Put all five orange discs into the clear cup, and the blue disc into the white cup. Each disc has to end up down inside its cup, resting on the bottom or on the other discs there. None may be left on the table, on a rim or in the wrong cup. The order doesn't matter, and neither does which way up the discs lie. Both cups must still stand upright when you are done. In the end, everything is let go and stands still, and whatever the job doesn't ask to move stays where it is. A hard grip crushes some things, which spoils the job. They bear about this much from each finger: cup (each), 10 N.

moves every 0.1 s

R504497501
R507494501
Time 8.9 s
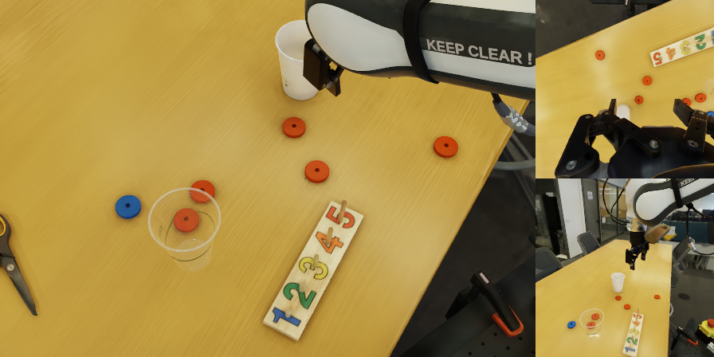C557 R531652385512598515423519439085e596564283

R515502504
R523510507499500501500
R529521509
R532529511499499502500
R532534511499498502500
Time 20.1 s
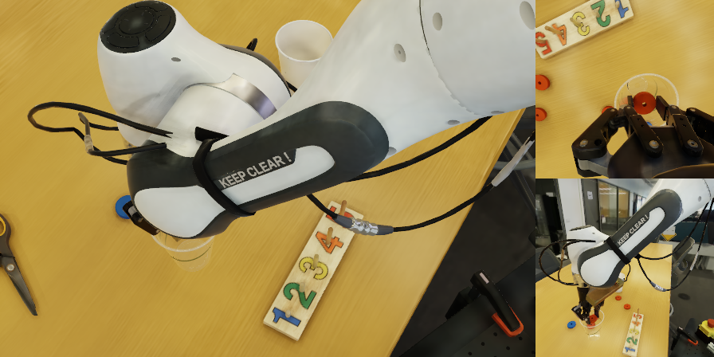C557 R475694357502600499422501438037e567569310

R499519500
R500513500
R500507500
R501503500
R501492500501500502514
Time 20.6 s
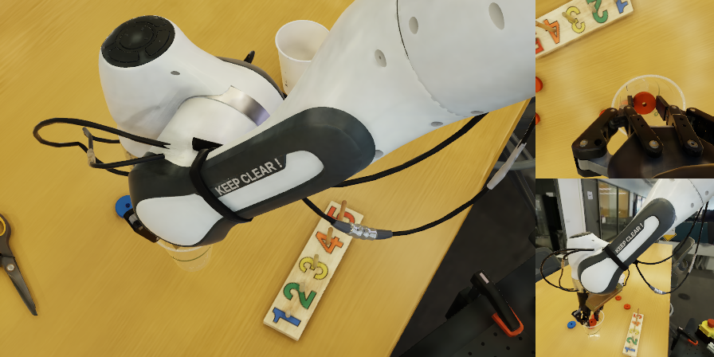C557 R475698357502600499422501438037e565570312

R501481500501500502507
R502465501501500502507
R505450501
R515448505
R525451510
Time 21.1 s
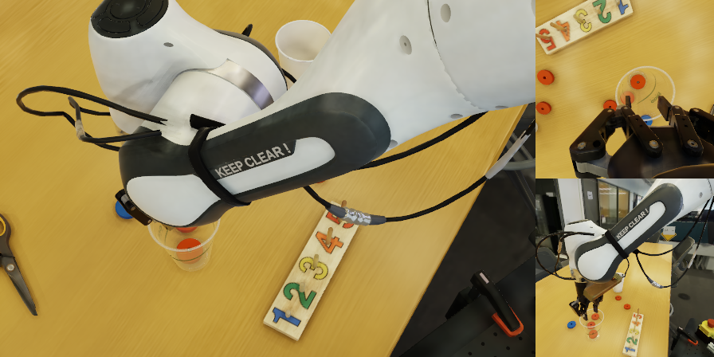C557 R475687359502600501421502438044e569568309

R535467516
R541481520
R545496521498498502540
R546505520498498502540
R545510518498498502539
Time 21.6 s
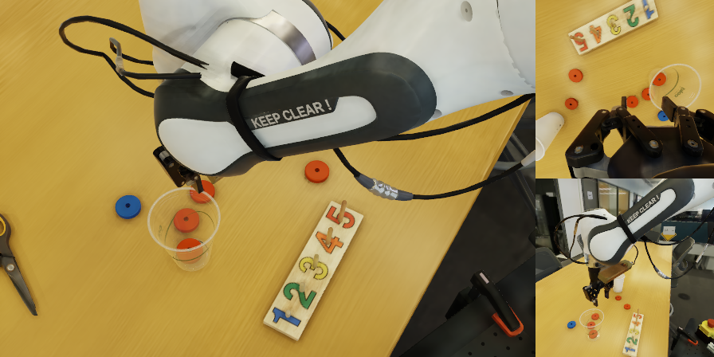C557 R486682368503600501421503439055e575566306

R542512518499498503529
R540513518499498504520
R539514518500498504511
R538515518500498504500
R537516518500498504500
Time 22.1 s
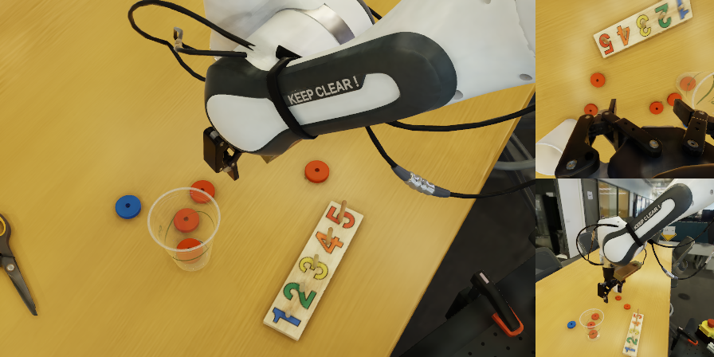C557 R501688378504600500421503439085e577566307

R536518518500498504500
R535520518500498504500
R534524517500498504500
R532528517500498503500
R529532517500498503500
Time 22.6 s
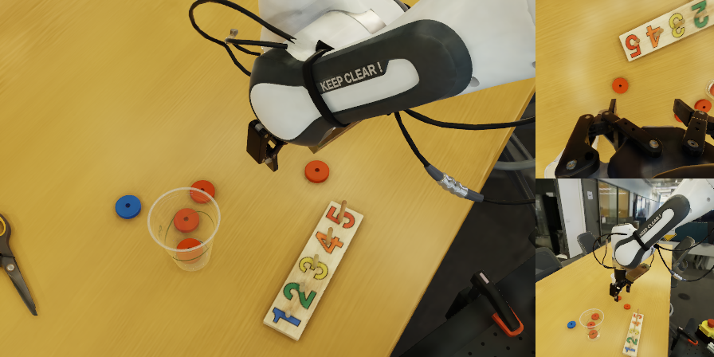C557 R514696386503600499421502439085e578566310

R525535516500498503500
R517527511500498503500
R513527508501498503500
R510525506501498503500
R509523504501498503500
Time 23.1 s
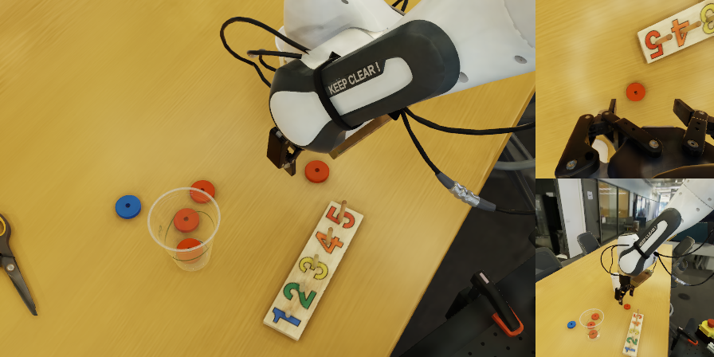C557 R520705390502600499421501439085e576568315

R509520504501498502500
R507518503501498502500
R505515502501498502500
R504513501501497502500
R504512501501497502500
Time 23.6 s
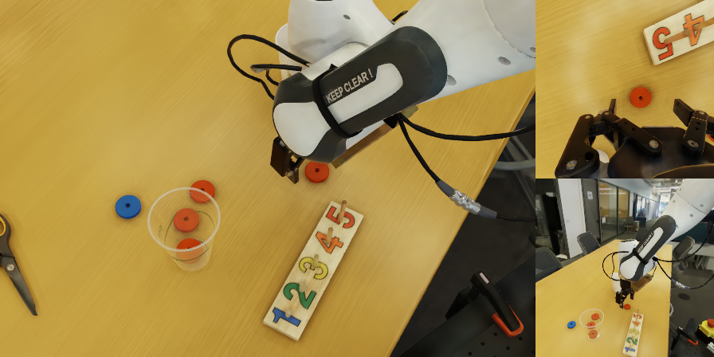C557 R521712390502600499421501439085e573570320

R505511501501498502500
R505511502501498502500
R505510502501498502500
R505507502502498502500
R504504501502498502500
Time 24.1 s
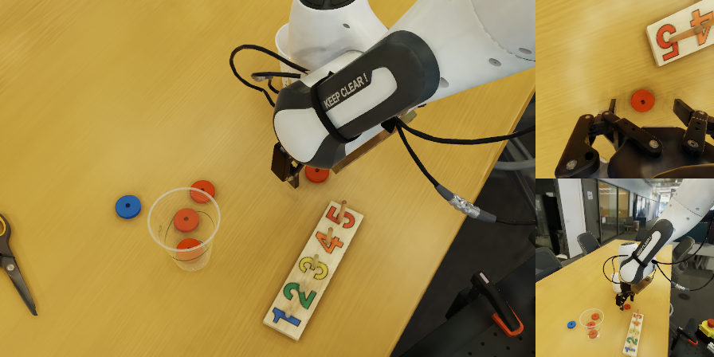C557 R521715391502600498421501439085e572571322

R504502501502498502500
R504501501501498502500
R505500500501498502500
R505500500501498502500
R504500500
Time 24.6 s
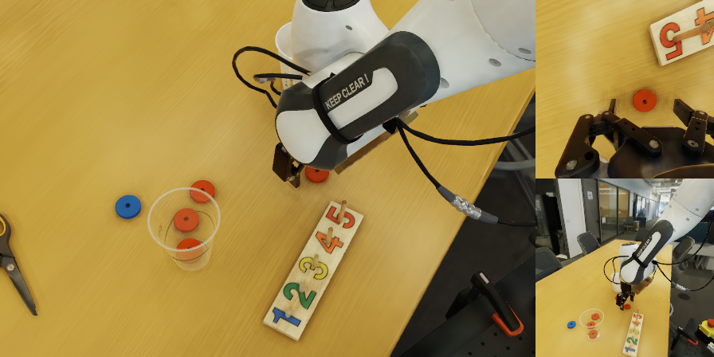C557 R521715391502600499421501438085e572571322

R503500499
R501499498
R499498497
R498497497
R498497498
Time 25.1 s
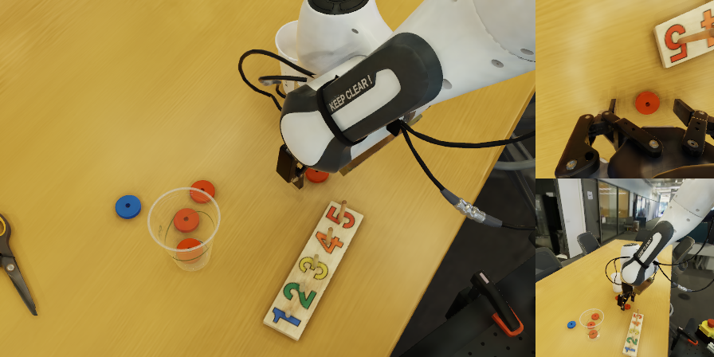C557 R522716391501600500422500438085e572571322

R498497498
R499497498
R500498498
hold
hold
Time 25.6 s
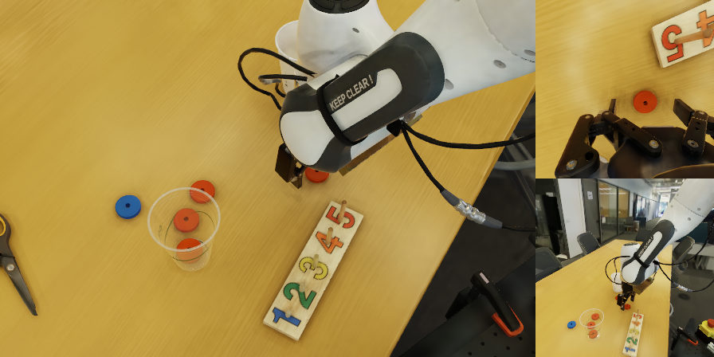C557 R522715391500600500422500438085e573571321

hold
hold
hold
R500500500500500500460
R500500500500500500460
R500500500500500500460
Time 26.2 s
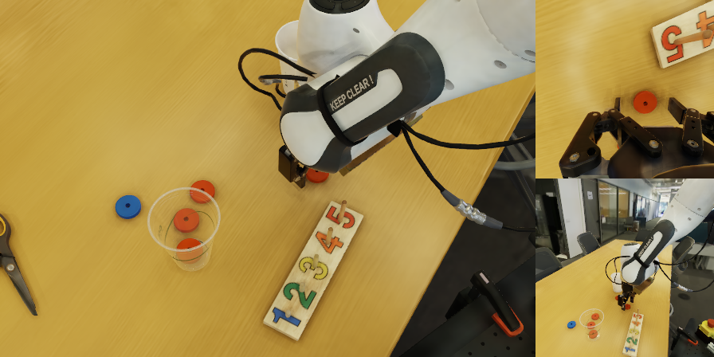C557 R522715391500600500422500438073e573570321

R500500500500500500460
R500500500500500500460
R500500500500500500460
R500500500500500500460
R500500500500500500463
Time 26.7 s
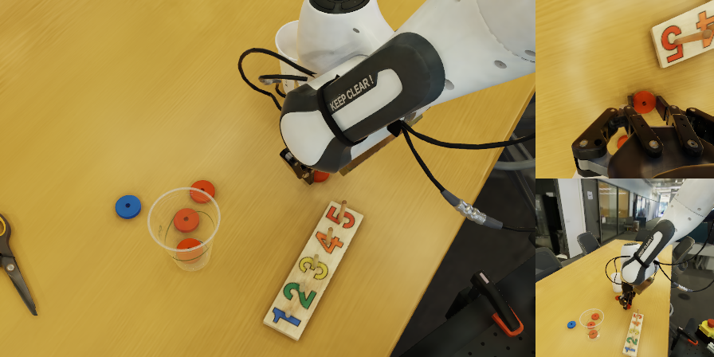C557 R522715391500600500422500438037e573570321

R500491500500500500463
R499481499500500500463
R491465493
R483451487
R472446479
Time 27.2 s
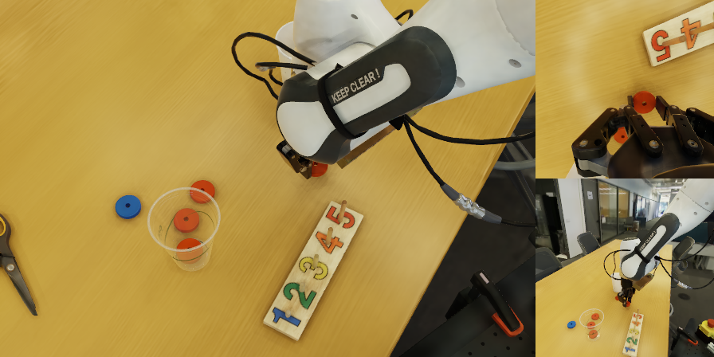C557 R520707389500600500423500437036e576568316

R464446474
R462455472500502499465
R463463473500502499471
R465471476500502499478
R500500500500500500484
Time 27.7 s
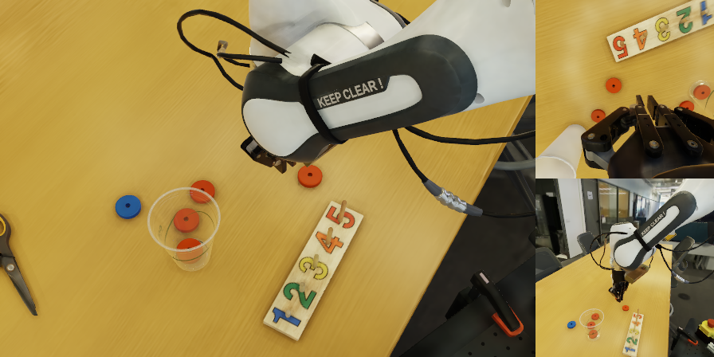C557 R508693380500600500424500436010e579565306

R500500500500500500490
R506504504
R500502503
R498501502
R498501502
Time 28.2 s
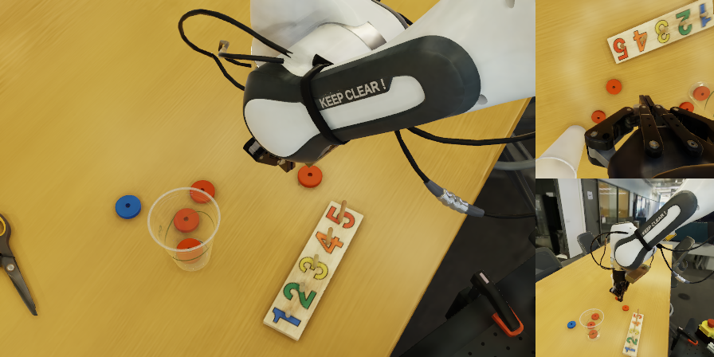C557 R509692379500600500424500436000e580565306

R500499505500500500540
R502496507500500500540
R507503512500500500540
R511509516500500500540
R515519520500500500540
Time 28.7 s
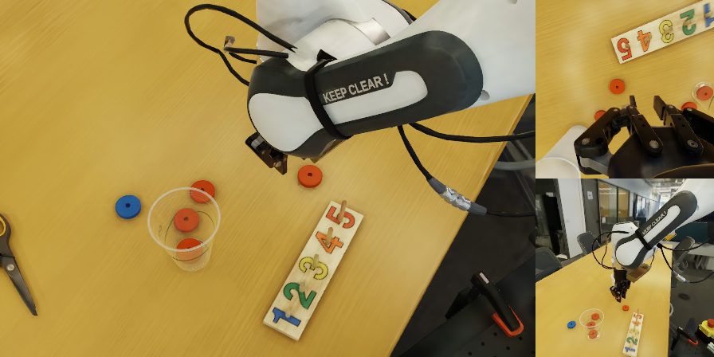C557 R511693381500600500424500436036e580565306

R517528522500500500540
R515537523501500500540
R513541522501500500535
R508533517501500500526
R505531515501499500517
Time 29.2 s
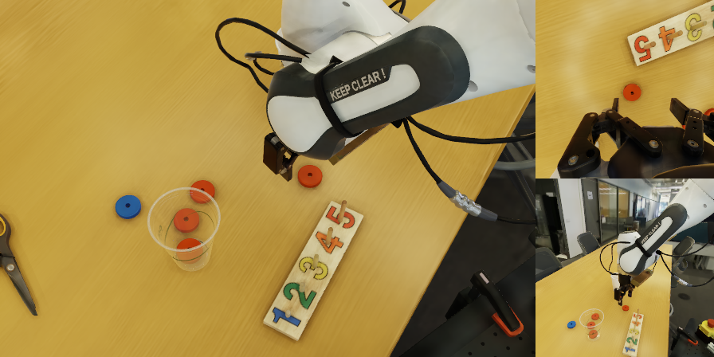C557 R517702386500600499423499436077e578567312

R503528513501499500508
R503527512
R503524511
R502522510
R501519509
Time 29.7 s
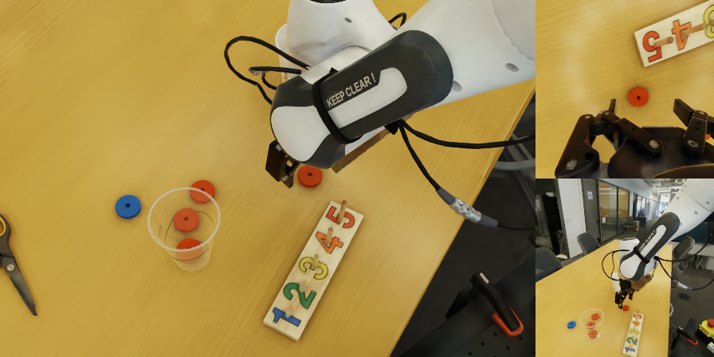C557 R518709387499600499423499436085e575568317

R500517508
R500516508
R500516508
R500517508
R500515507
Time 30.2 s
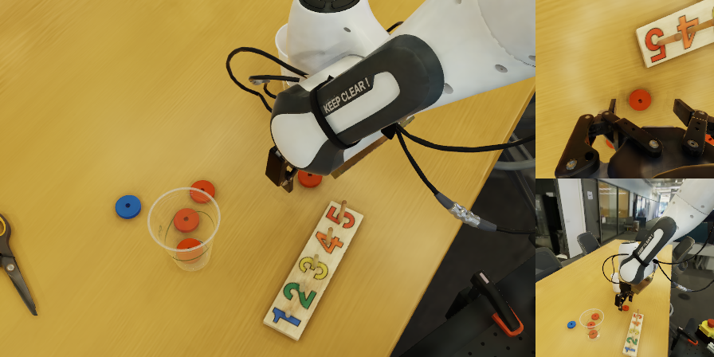C557 R518713388499600499423499436085e573570319

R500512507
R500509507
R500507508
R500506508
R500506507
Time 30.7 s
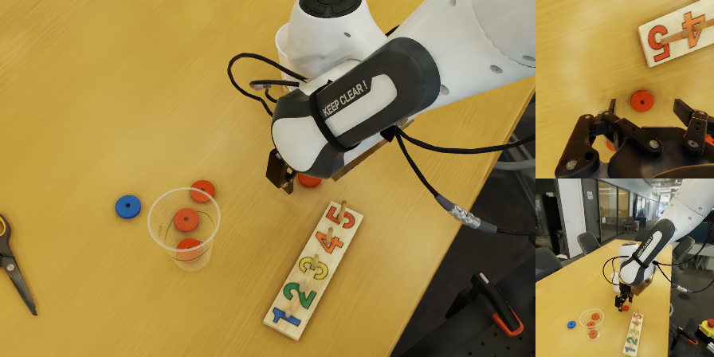C557 R518715388499600500423499436085e572570320

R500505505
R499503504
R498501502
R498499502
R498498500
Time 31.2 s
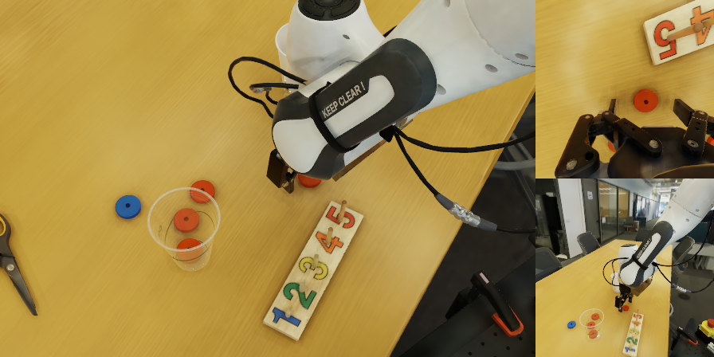C557 R518716390500600500424500435085e572571322

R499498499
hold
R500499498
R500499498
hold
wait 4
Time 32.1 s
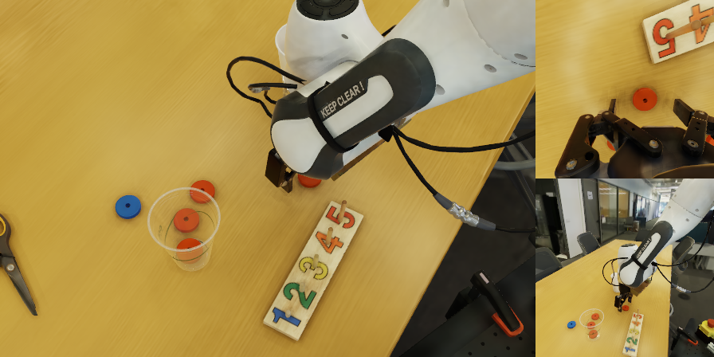C557 R518716390499600500424500435085e571571322

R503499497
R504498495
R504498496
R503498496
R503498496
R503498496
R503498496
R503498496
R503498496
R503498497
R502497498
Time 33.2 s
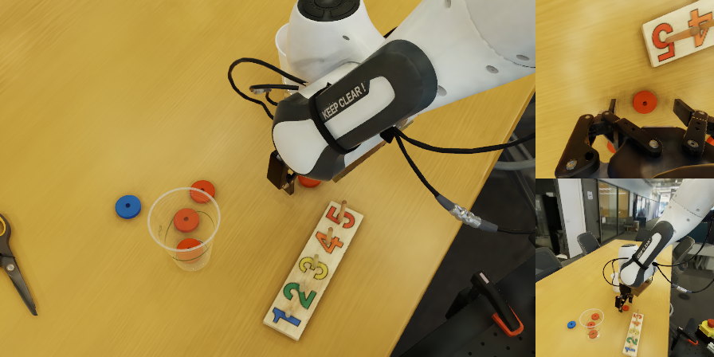C557 R519716389500600500423500436085e572571321

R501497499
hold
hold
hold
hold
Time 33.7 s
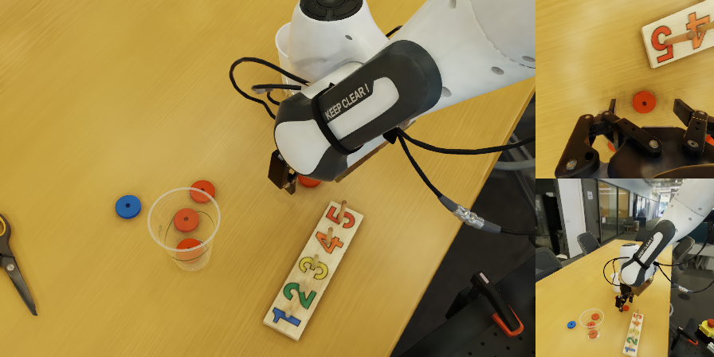C557 R519715388500600500423500436085e572570320

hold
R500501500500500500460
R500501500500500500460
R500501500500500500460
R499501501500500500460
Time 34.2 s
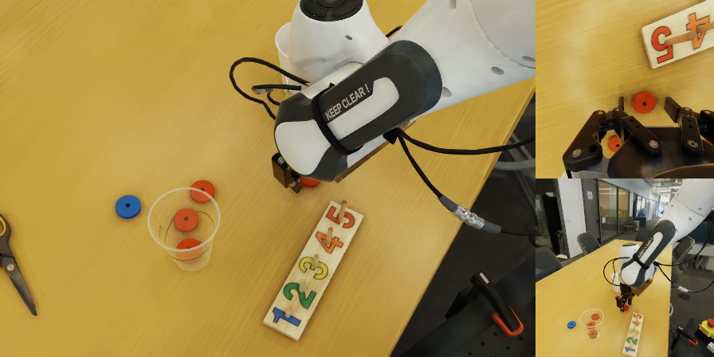C557 R519715388500600500423500436063e572570320

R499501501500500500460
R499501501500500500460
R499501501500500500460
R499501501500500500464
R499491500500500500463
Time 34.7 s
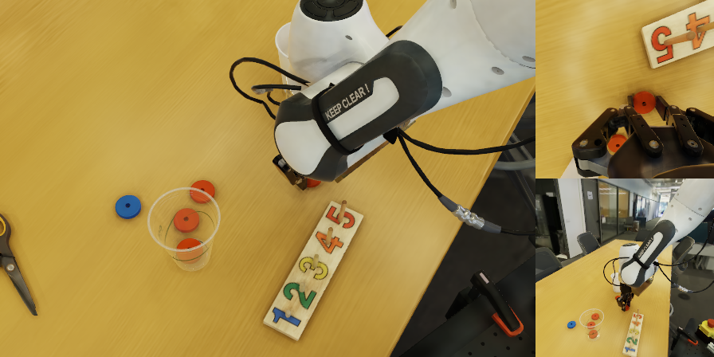C557 R519715388500600500423500436037e573570320

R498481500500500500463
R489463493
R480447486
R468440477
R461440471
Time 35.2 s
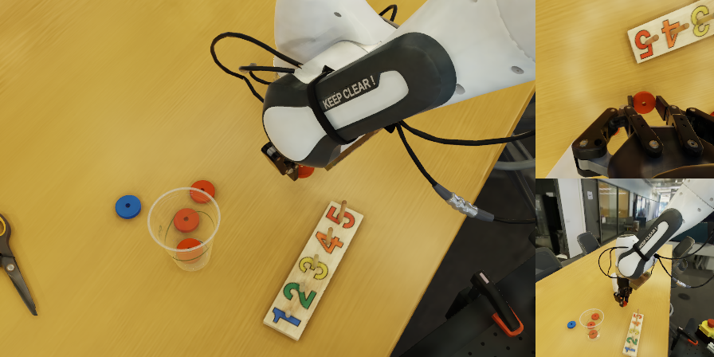C557 R515705386500600500424500436037e575568314

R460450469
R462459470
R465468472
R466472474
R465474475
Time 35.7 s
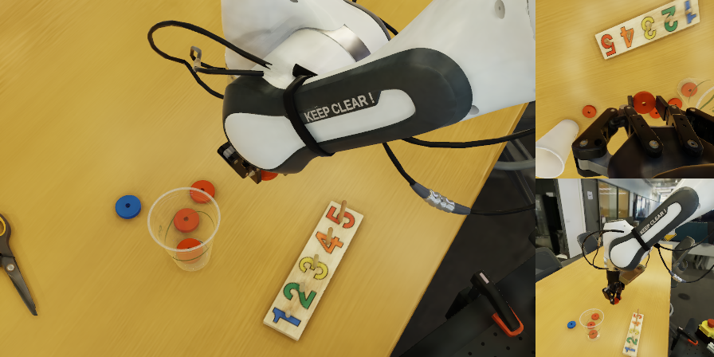C557 R501689375501600502424502435037e579565305

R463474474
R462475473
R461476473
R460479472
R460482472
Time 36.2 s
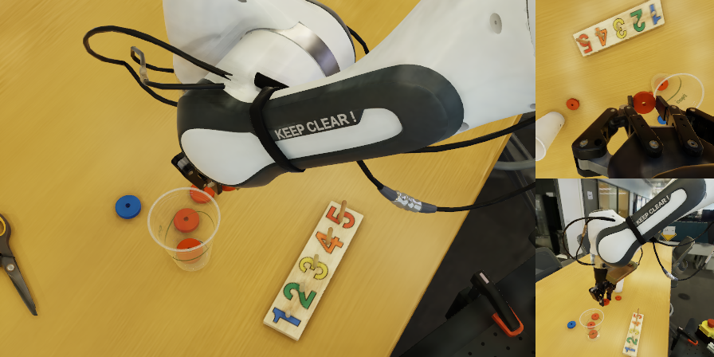C557 R488681366501600502424502435037e578565302

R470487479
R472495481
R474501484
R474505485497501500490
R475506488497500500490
